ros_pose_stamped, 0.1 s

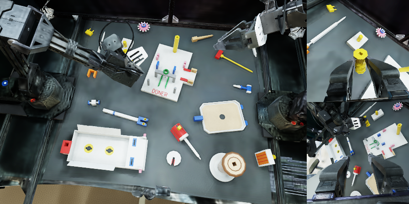R 72 -130 334, 7 79 -61, 78 -43 -46, 40. L 166 163 100, 78 25 -57, 50 -80 33, 18. Camera -305 21 802, 38 2 -93, 9 -100 1
right_pose: {position: {x: 0.0719, y: -0.1302, z: 0.3343}, orientation: {x: -0.817, y: -0.373, z: -0.217, w: 0.383}}
right_gripper: {position: 0.0405}
left_pose: {position: {x: 0.1660, y: 0.1630, z: 0.1003}, orientation: {x: 0.829, y: 0.316, z: 0.461, w: 0.023}}
left_gripper: {position: 0.0176}

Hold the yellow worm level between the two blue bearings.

right_pose: {position: {x: 0.0923, y: -0.1115, z: 0.3695}, orientation: {x: -0.806, y: -0.333, z: -0.234, w: 0.431}}
right_gripper: {position: 0.0401}
left_pose: {position: {x: 0.1631, y: 0.1340, z: 0.1167}, orientation: {x: 0.836, y: 0.343, z: 0.420, w: 0.084}}
left_gripper: {position: 0.0000}
